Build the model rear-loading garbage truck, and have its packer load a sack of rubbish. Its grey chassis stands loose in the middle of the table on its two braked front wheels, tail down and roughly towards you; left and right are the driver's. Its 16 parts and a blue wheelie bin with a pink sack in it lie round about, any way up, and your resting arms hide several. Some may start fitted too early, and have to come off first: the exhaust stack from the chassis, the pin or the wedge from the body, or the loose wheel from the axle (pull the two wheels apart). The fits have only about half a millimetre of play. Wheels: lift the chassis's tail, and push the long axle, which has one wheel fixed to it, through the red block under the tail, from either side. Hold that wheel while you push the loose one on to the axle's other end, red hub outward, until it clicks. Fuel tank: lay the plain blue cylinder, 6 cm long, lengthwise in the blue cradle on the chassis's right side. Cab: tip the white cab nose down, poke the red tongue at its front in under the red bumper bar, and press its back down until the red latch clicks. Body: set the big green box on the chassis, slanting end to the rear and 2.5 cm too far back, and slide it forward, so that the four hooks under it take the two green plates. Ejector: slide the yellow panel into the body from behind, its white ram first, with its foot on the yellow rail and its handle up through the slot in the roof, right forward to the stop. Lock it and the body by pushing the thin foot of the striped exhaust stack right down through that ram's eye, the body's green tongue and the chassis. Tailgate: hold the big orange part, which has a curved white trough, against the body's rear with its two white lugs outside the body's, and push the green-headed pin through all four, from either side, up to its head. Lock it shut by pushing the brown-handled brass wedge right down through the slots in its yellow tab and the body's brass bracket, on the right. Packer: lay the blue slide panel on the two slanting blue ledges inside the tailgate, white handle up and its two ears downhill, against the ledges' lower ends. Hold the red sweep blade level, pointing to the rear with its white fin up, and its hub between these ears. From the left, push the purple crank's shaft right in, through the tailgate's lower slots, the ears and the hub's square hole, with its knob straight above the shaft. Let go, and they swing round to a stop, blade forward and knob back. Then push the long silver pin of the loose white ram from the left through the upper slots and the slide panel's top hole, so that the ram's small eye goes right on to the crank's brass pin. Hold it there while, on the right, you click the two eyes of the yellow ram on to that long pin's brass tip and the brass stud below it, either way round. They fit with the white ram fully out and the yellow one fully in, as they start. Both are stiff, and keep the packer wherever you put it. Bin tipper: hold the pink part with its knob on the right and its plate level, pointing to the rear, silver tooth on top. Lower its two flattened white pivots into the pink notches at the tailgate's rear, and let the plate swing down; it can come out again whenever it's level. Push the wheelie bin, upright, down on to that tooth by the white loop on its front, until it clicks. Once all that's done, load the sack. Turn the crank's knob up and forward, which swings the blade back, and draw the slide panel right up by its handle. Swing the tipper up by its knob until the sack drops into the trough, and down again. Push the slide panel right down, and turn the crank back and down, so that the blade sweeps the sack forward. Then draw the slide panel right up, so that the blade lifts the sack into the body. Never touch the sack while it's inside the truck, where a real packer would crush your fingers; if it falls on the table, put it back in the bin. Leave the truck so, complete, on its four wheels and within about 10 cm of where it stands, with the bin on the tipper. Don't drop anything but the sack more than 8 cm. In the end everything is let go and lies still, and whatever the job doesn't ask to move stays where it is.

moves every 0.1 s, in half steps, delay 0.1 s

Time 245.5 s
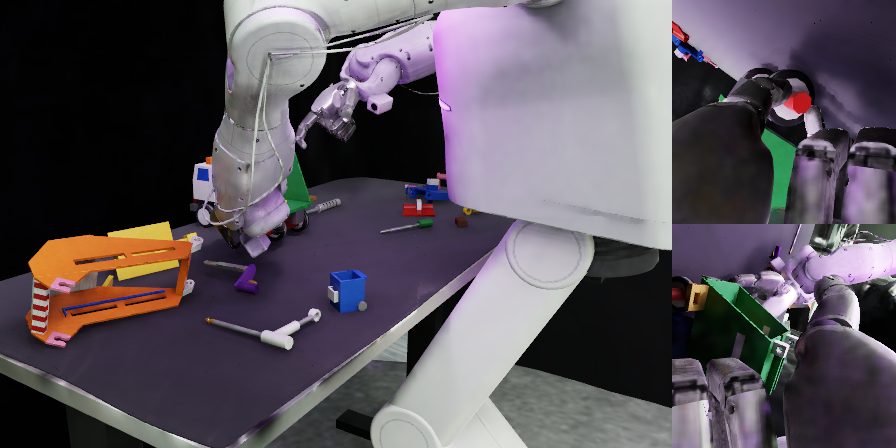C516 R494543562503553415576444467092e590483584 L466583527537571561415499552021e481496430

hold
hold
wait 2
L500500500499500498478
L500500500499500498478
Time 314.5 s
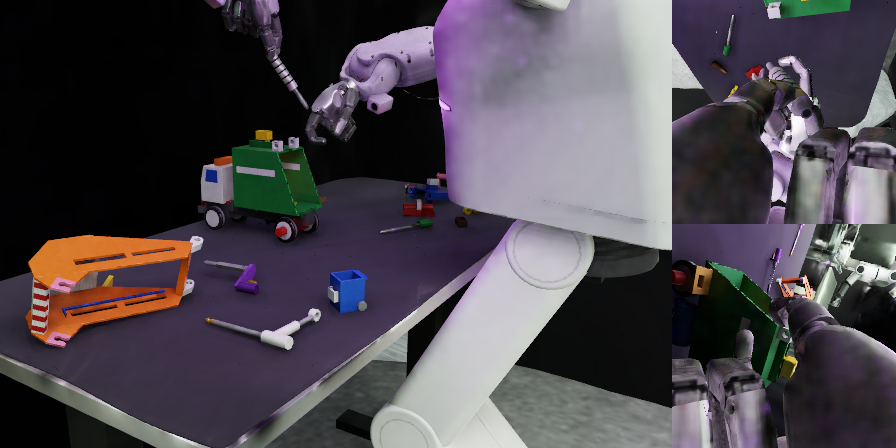C516 R494543561503554416576444467025e592490583 L466504550508599507494494600016e485453449

L484498503500506509490
L486498502500506509490
L486498504499506507490
L488498503499506507490
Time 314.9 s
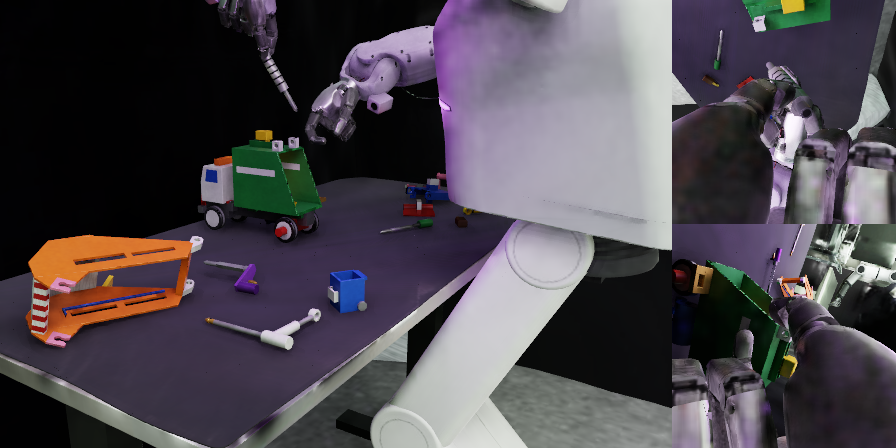C516 R494543562504554416576444467025e592490584 L463504550500600507496493600016e487450450

L490498502500506504490
L490498502500506504490
L495500502
L495498502499504503490
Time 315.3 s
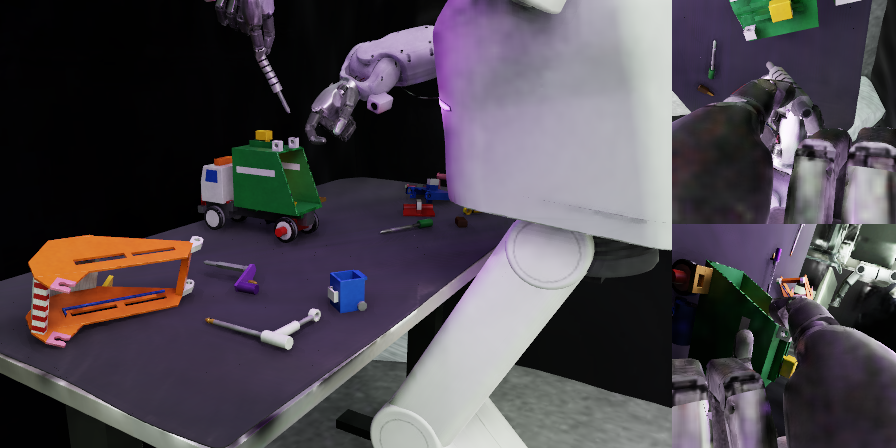C516 R494543562504554416576444467025e592489584 L461503550496600508499492600016e488448451

L493500503497504503490
L493500503498504505490
L493498503500506504490
L492498501500506504490
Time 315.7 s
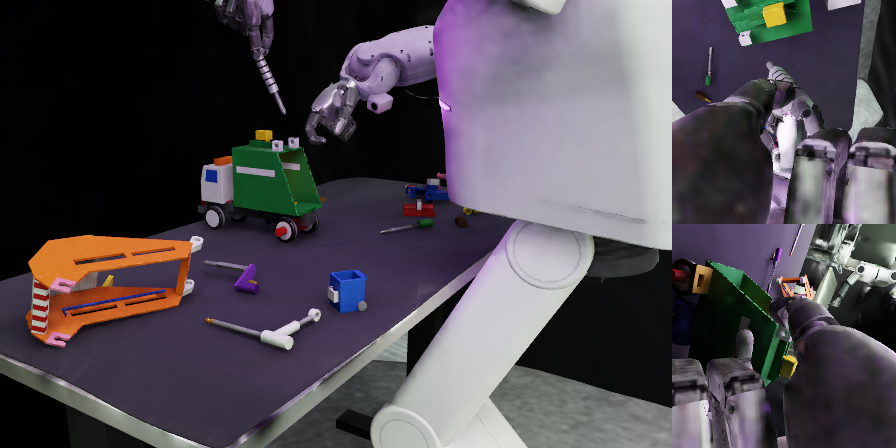C516 R494543562503554416576444467025e592489584 L460503550492599508501492600016e488447452

L492498501498504505490
Re496490502 L493498503498504505490
Re496488502 L493500503499506507490
L492500501499506507490
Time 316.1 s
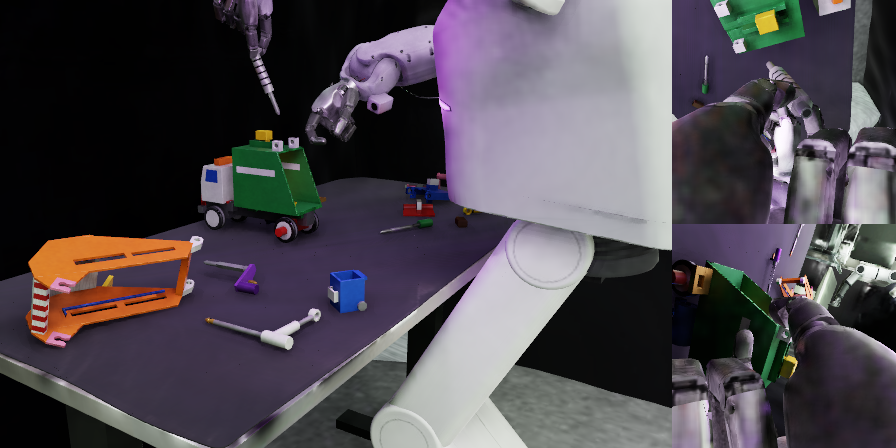C516 R494543562503554416576444467025e592488584 L458504551487599508503492600016e489446452

L492498501500504504490
L494498501500502504490
hold
hold
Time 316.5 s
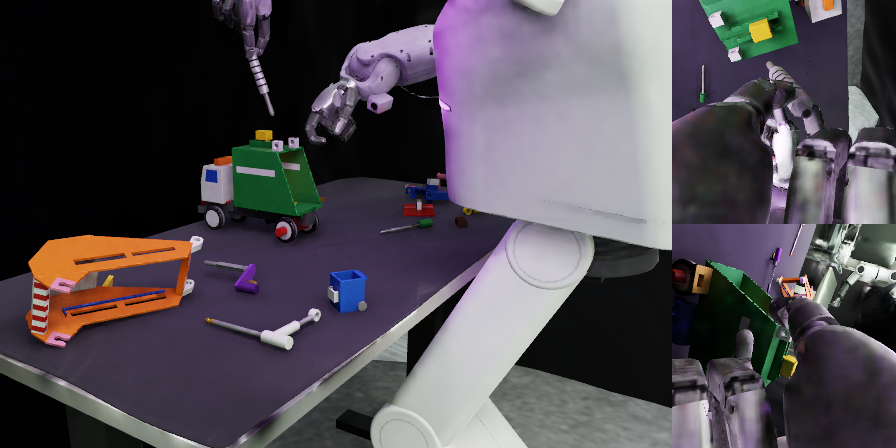C516 R494543562504554416576444467025e592488584 L457503551484598508505492600016e490445453

hold
hold
L495500502500506515490
L486500504499512531490
